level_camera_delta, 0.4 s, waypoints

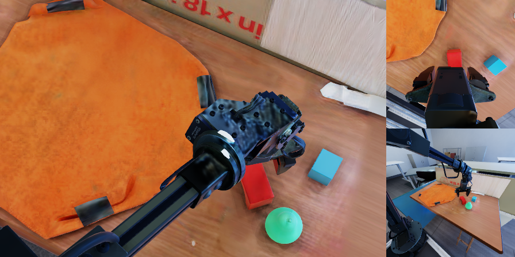R 61 674 208, -4 100 3, 98 3 21, 56. Camera 743, 0 94 35, 100 0 0

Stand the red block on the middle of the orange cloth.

R506517499498489496500
